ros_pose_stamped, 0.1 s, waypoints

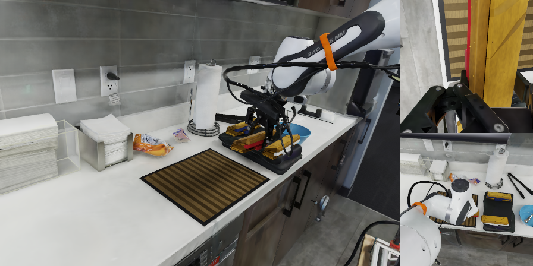R 494 -161 164, 17 -2 -98, 97 -17 17, 58. Camera 181 638 538, 52 -75 -41, -79 -60 11
pose: {position: {x: 0.4944, y: -0.1606, z: 0.1639}, orientation: {x: 0.761, y: 0.643, z: 0.062, w: 0.062}}
gripper: {position: 0.0580}

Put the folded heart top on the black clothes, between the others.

pose: {position: {x: 0.5309, y: -0.2584, z: 0.1739}, orientation: {x: 0.752, y: 0.652, z: 0.064, w: 0.074}}
gripper: {position: 0.0183}
